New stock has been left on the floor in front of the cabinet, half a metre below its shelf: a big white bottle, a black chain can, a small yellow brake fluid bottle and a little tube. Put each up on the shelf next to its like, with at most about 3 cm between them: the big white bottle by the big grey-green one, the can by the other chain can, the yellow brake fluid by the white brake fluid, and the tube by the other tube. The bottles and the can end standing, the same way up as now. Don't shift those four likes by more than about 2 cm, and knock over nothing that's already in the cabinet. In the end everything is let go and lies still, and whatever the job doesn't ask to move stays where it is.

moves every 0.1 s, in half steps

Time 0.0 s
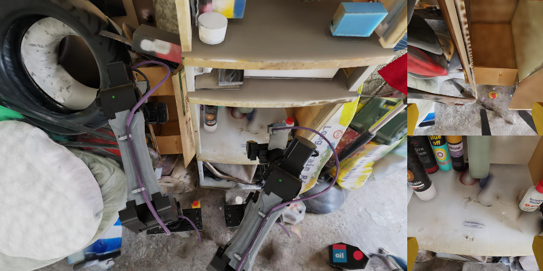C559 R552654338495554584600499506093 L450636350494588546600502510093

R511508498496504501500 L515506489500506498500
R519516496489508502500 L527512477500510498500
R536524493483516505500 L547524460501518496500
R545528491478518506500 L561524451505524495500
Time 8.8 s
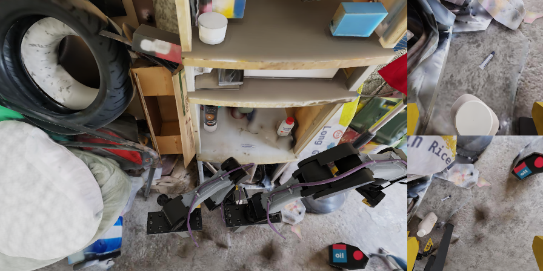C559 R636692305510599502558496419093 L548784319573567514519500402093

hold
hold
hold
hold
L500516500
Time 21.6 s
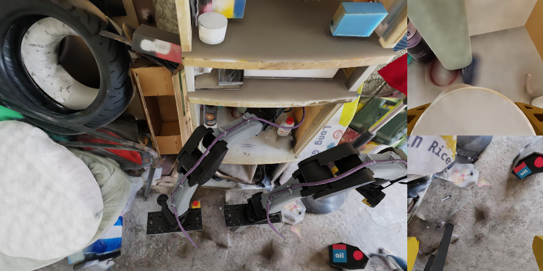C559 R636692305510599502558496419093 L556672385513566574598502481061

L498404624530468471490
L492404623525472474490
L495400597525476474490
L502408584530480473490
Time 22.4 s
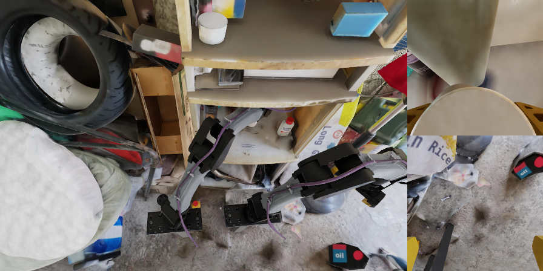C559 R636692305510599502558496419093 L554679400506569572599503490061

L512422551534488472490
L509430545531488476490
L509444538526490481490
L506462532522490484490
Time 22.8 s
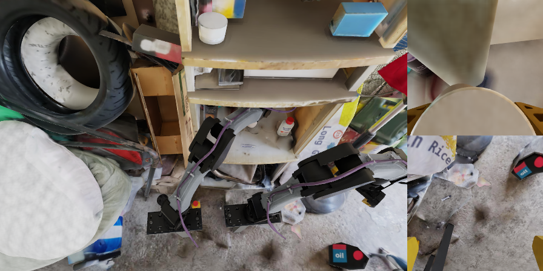C559 R636692305510599502558496419093 L554680400506570572599503489061

L505470527517492487490
L503476525515492489490
L502484521512492492490
L502488521512492492490
L500494518509492494490
L501500516507494495490
L499506514507494495490
L500510512505494497490
L498516510504494499490
L498520508502494498490
L498520508502494498490
L498520508502494498490
L498520508502494498490
L498520508502494498490
L498520508
L498520508
L498518508
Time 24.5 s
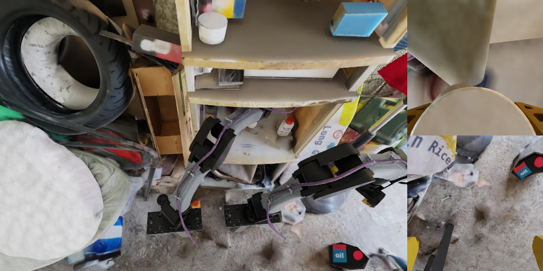C559 R636692305510599502558496419093 L554681400506570572599503489061

L498520508
L500502510507494497490
L501484515511494494490
L503466517516494491490
L504450519519494487490
L505434524521494486490
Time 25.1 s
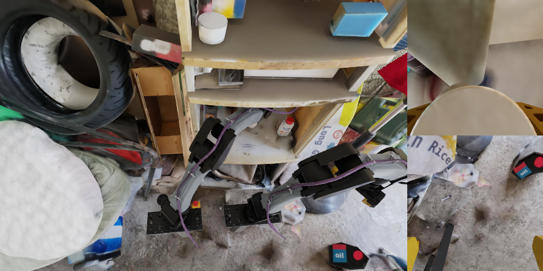C559 R636692305510599502558496419093 L555681400505569572599503490061

L505418525525494485490
L506404530528494481490
L507390534533494480490
L508380540535492476490
L509370545540492475490
L509376547540492473490
L509380547540492473490
L504398540535494478490
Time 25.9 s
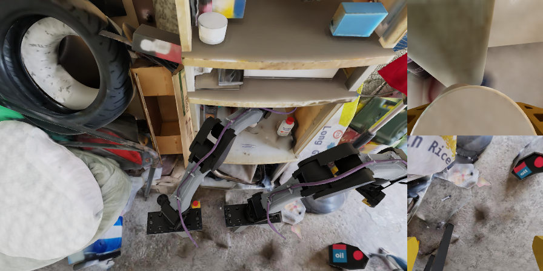C559 R636692305510599502558496419093 L555681401506567574599502490061

L502412533528494483490
L499430524521496488490
L496446518516496491490
L495458513511498494490
L494468511509498496490
L494470509509498496490
L493478507507498497490
L493484505504498499490
L491490504504498501490
L491494502502500502490
L490500500
L488506498499500504490
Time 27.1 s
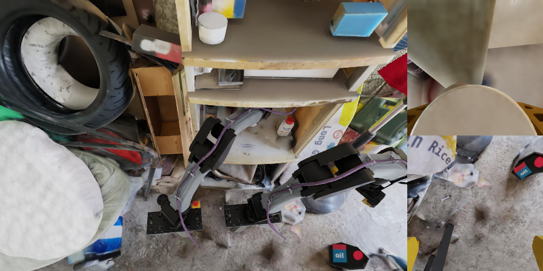C559 R636692305510599502558496419093 L555681401507567574600501490061

L488508498
L488508498
L488508498
L490508498
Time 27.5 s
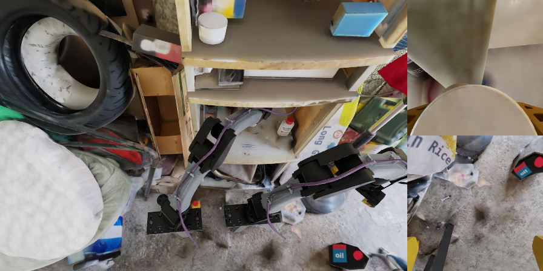C559 R636692305510599502558496419093 L555681401507567574600501490061

L490506498
L488508498
L490506498
L490508498
L490506498
L493486503502500502490
L499468506506500499490
L502448511511498496534
L505428513516498493534
L505428513516498493528
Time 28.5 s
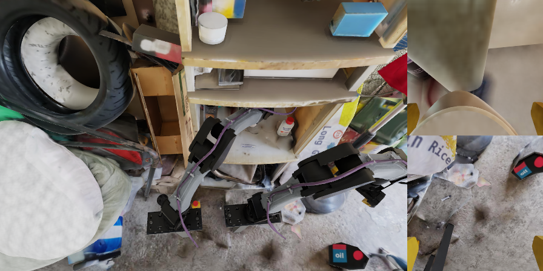C559 R636692305510599502558496419093 L555681401507567574600501490092

L505430513516498493500
L504414509522498490500
L503400505527496489500
L500384488535494487500
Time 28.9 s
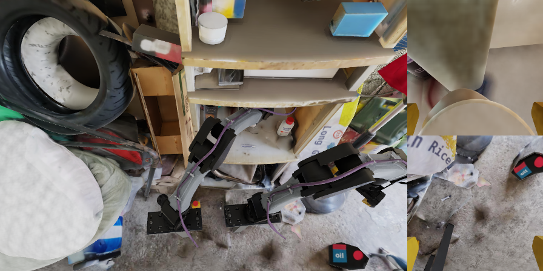C559 R636692305510599502558496419093 L554682401506566575600502491093

L498366469542494486500
L498356447545494480500
L505354464543496478500
L498364461541492478500
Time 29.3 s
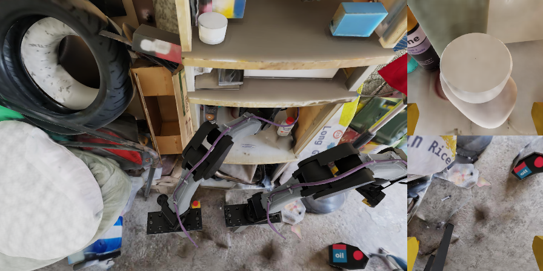C559 R636692305510599502558496419093 L554676392506560580599502490093

L493380472535490478500
L481410453526490481500
L479422443521490478500
L473432433517490477500
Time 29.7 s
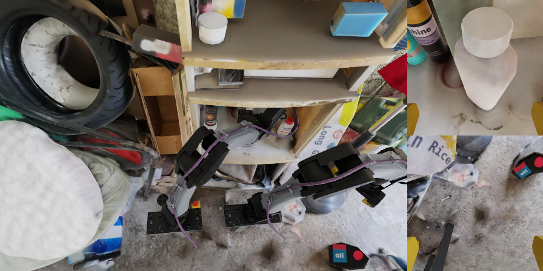C559 R636692305510599502558496419093 L550676382505558581600503491093

L482424456517490475500
L479432461515490476500
L474444458513488478500
L464462444508488481500
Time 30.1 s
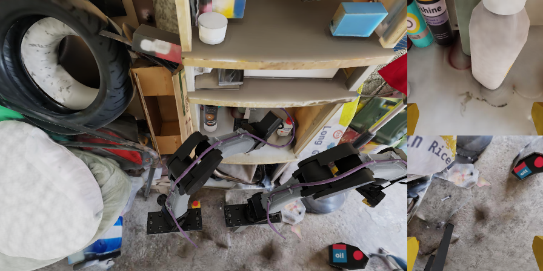C559 R636692305510599502558496419093 L546679373505560580600500494093

L477452461510490482500
L475456462508490481500
L468466457505490483500
L456480442503490486500
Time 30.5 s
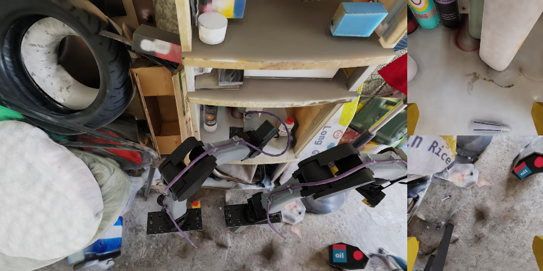C559 R636692305510599502558496419093 L541683365504563578600498496093

L471468460505492487500
L471472462503490486500
L468480457503490486500
L458492443498492487500
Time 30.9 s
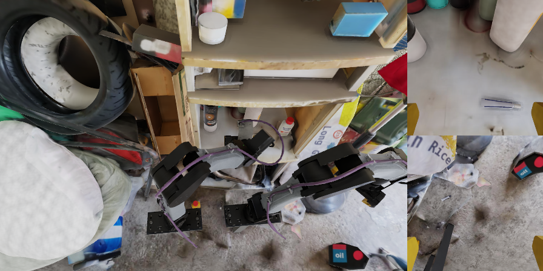C559 R636692305510599502558496419093 L535687358503566575600497499093

L457498438496492487500
L460500443497492485500
L464502446495492483500
L466510444493492482500
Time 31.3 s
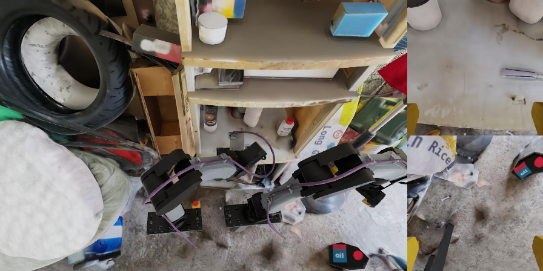C559 R636692305510599502558496419093 L528694348502570571600495502093

L468514447494492480500
L469516449493492482500
L473520454496492481500
L478524459496490479500
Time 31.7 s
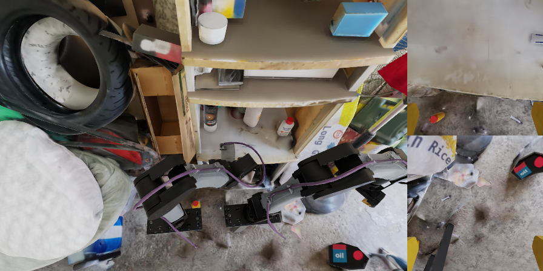C559 R636692305510599502558496419093 L519703338500576565600495506093

L480524465498490477500
L486526477498490477500
L491528484498488477500
L494530489500490480500
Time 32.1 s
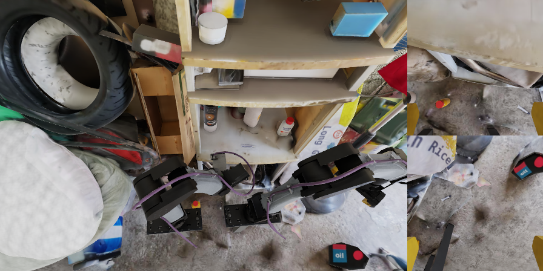C559 R636692305510599502558496419093 L512713331498580560599494511093

L491540494499486484500
L484550497497484485500
L485548503497484483500
L488548508499482484500
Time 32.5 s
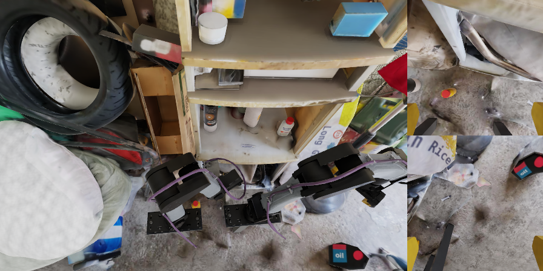C559 R636692305510599502558496419093 L505725327493584553598497517093

L492550511499480484500
L496554511501482484500
L502558513501482486500
L509562516503482486500
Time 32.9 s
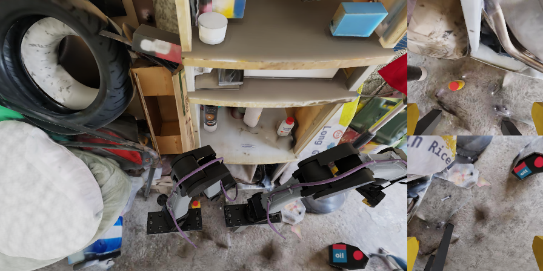C559 R636692305510599502558496419093 L499738324487588547597501525093

L520554522505484485500
L530554533507484483500
L540556543510486482500
L544556545510488482500
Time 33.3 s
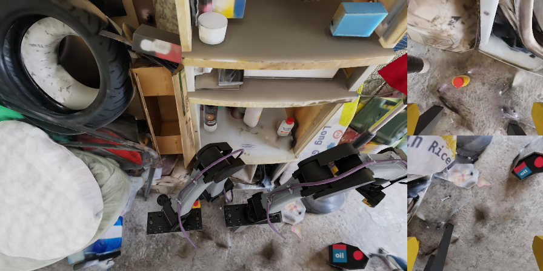C559 R636692305510599502558496419093 L496750323482589542595504532093

L536560542511490484500
L531564539511490486500
L527568538511492488500
L525570538513492488500
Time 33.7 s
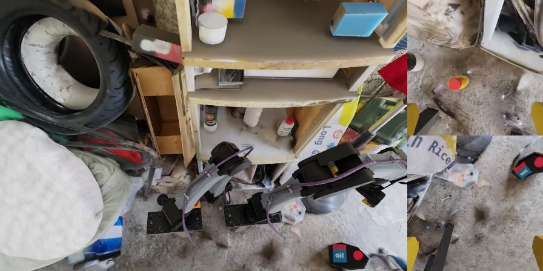C559 R636692305510599502558496419093 L496764324481590540594504535093

L523570537515494487500
L522568535517496487500
L518566524521498486500
L515564515524502484500
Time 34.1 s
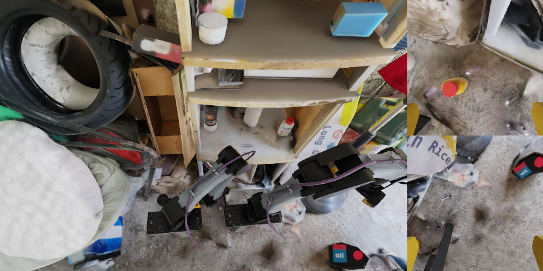C559 R636692305510599502558496419093 L494778324482589541593502536093

L516558511525504485500
L511548506523504486500
L509540504523504486500
L504534501521504488500
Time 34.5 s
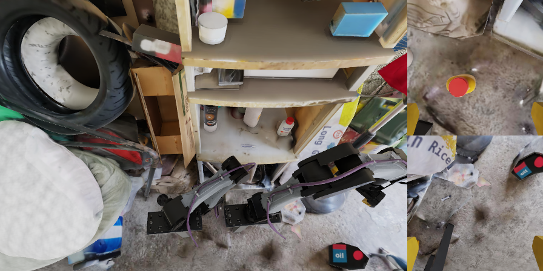C559 R636692305510599502558496419093 L489789318484589543594501533093

L504528503518504491500
L506520509516502493500
L513514519513498495500
L512512521513498496500
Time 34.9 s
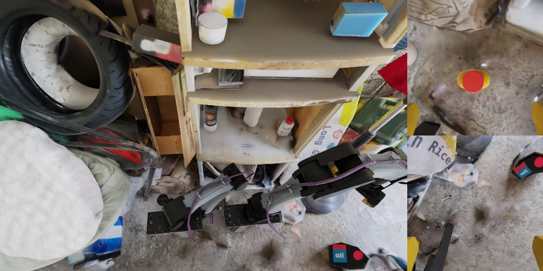C559 R636692305510599502558496419093 L485794314485589544595501531093

L511510518511498498500
L509510518511498498500
L507508518508498500500
L509508518509498498500
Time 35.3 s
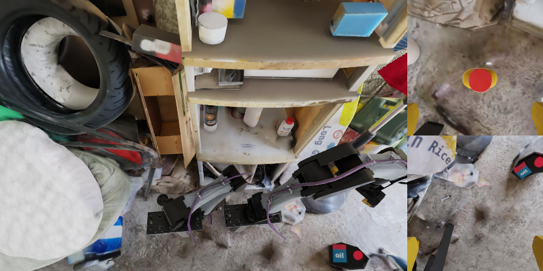C559 R636692305510599502558496419093 L483796313484589543595502531093

L511506518508500500500
L509508516508500500500
L513504519509500498500
L516502522509500498500
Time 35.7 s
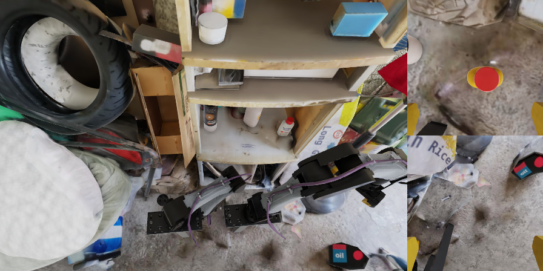C559 R636692305510599502558496419093 L481797312483589542595503531093

L520498522509500498500
L522498525509500496500
L522498525509500496500
L522498525509500498500
L522498525509500498500
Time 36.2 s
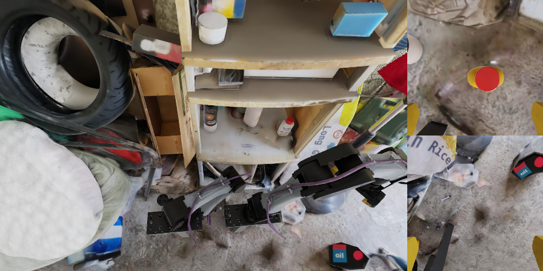C559 R636692305510599502558496419093 L481797312483589542595503531093

L520498524509500498500
L522498525509500496500
L522498525509500496500
L520498522509500498500
L520498522509500498500
L520498522509500498500
L522498525509500498500
L522498525509500498500
L522498525509500496500
L522498525509500498500
L522498525509500498500
L520498522509500498500
L522496525509500498500
L522496525509500498500
L520496522509500498500
L520496522509500498500
L520496524509500498500
L522496525509500498500
L522496523509500498500
L515512527510502500500
L510526533510504502500
L508552542512504502500
L507566548512506502500
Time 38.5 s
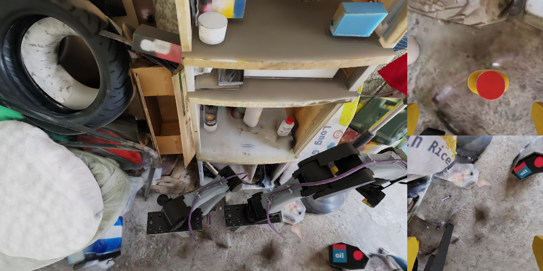C559 R636692305510599502558496419093 L480804313483589543595503532093

L515548546512506502500
L516542542510508502500
L516546540508506502500
L511550537508504502500
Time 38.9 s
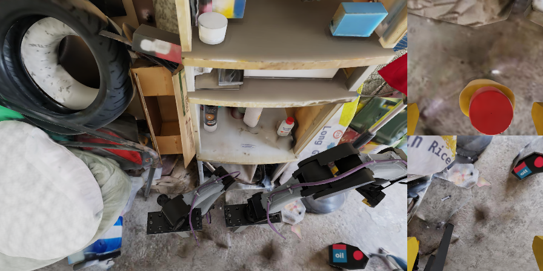C559 R636692305510599502558496419093 L480812316483588545595502532093

L507546528505504503500
L509532524504506503500
L511526525
L512514523
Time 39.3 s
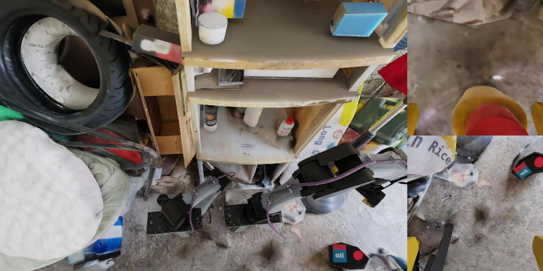C559 R636692305510599502558496419093 L481818319485587547595500532093

L509508518
L500506508499504506460
L498504508499502506460
L501504506499502506460
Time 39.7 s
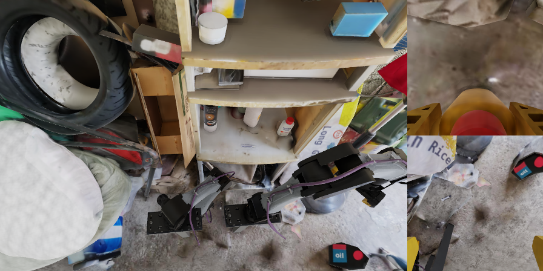C559 R636692305510599502558496419093 L481819319485587547595499532051

L501504506499502506460
L500504508501502506460
L500504508501502506460
L500504508501502506460
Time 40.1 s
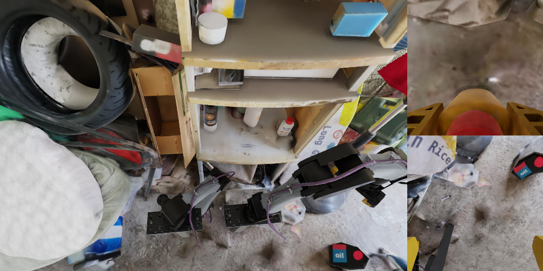C559 R636692305510599502558496419093 L481819319485587547595499532049

L502486511501500504490
L503466515504500503490
L509430514505498505490
L521398516507496504490
L549372532510494502490
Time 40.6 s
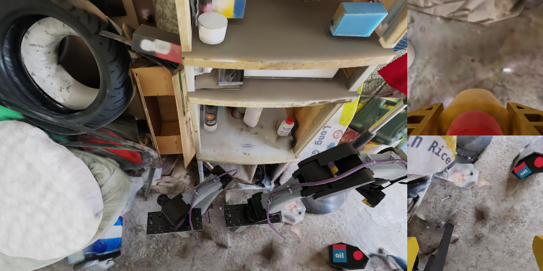C559 R636692305510599502558496419093 L478810315481588543595506531049

L567360542512492502490
L566354546512488502490
L553354541509486506490
L532356533504486509490
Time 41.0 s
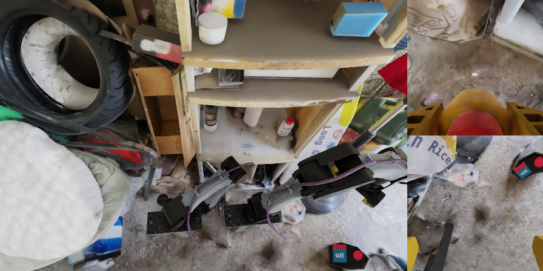C559 R636692305510599502558496419093 L490789321482588544594502533049

L519354526502488513490
L509352518500492512490
L502348511500496510490
L494352501500502510490
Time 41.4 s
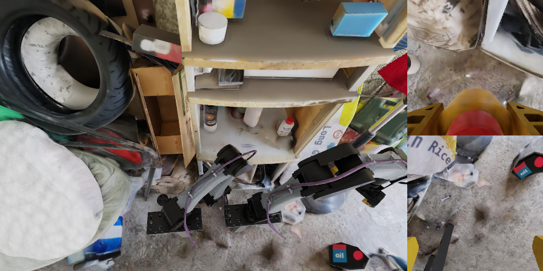C559 R636692305510599502558496419093 L495766325481588543593503536049

L491356496500508510490
L491368492500514512490
L494374491500520512490
L505380495500526512490
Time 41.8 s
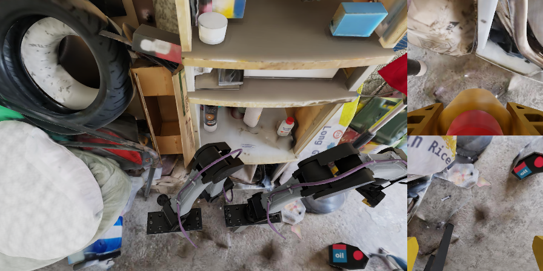C559 R636692305510599502558496419093 L497745325484588546595501531049

L513382496500530512490
L530382502498532512490
L548382505498532510490
L566378505498534510490
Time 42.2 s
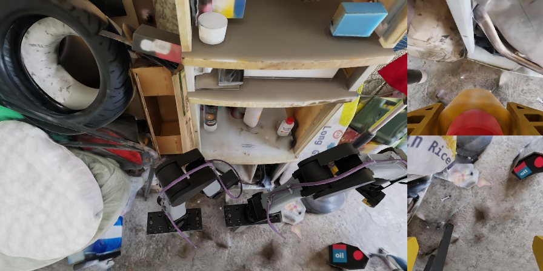C559 R636692305510599502558496419093 L504727326491587548598500518049

L577374503498536508490
L578372499499536506490
L578372499499534506490
L584372507499534506490
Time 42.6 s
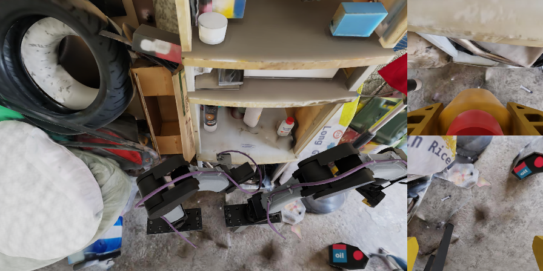C559 R636692305510599502558496419093 L518710327498588548600501502049

L591372512499536506490
L599376526501536504490
L601388534501536504490
L588414540501532506490
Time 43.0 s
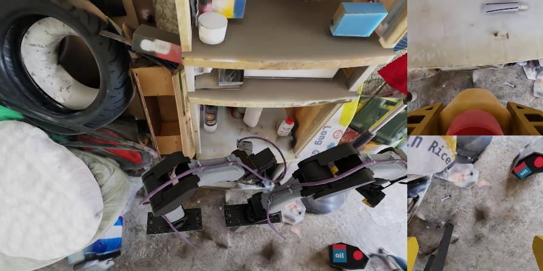C559 R636692305510599502558496419093 L536693332506588548599501487049

L575430544501528504490
L564436545504524503490
L545444540504518499490
L550446547507518497490
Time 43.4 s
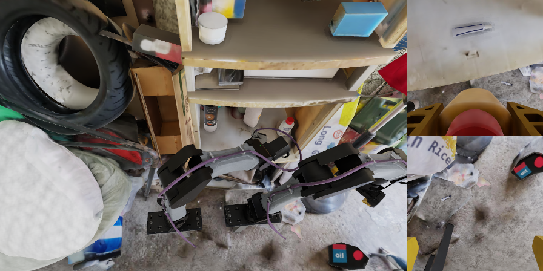C559 R636692305510599502558496419093 L545689338508589546597504476049

L556448554507518495490
L570446567507518493490
L556450556508516491490
L556452556507516493490
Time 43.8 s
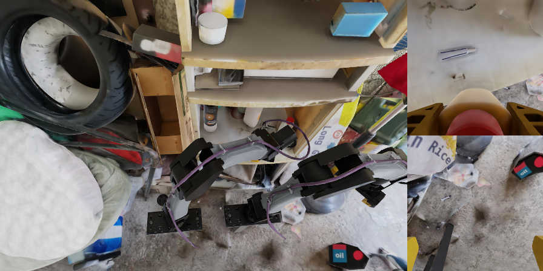C559 R636692305510599502558496419093 L553687345510589545595504470049

L560454559505518493490
L575456572508520491490
L556458556508516491490
L550462557507516493490
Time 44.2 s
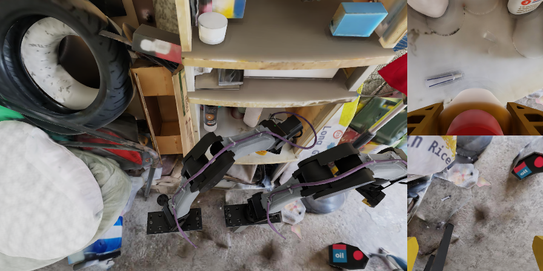C559 R636692305510599502558496419093 L561688354513589544593504464049

L555462562505518493490
L566462578508518491490
L549464561508514491490
L544468558508516491490
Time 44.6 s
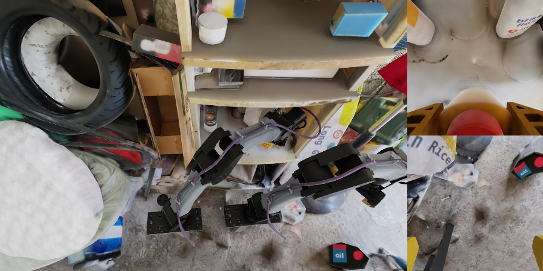C559 R636692305510599502558496419093 L569689363515589542591504458049

L547470562506516491490
L552468565508516489490
L547474571508514489490
L544480568508514489490
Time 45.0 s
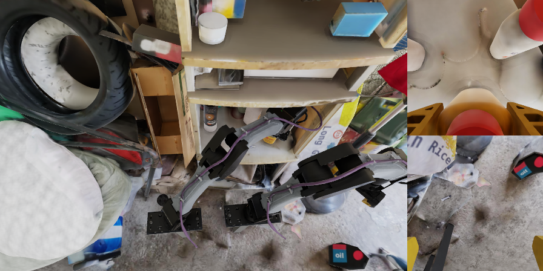C559 R636692305510599502558496419093 L575692371518589541589503454049

L540484557511510488490
L532490543511506488490
L521488527511504488490
L520492522510504490490
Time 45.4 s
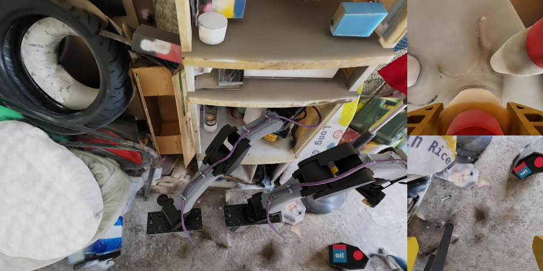C559 R636692305510599502558496419093 L577695375519589541588503452049

L513502517507504493490
L508510510503504496490
L503514505
L500520502500504500490
